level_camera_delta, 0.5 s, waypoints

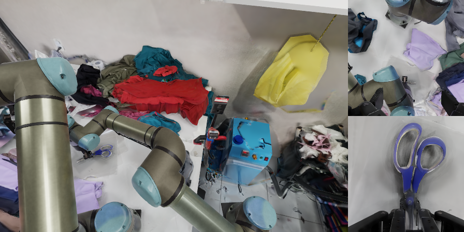R -458 937 453, 0 100 0, 48 0 -88, 15. L -400 498 333, 0 100 0, -84 0 -54, 88. Camera 967, 1 78 62, 100 -2 0

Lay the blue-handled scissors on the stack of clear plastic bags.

R499506500501499500485 L500500500
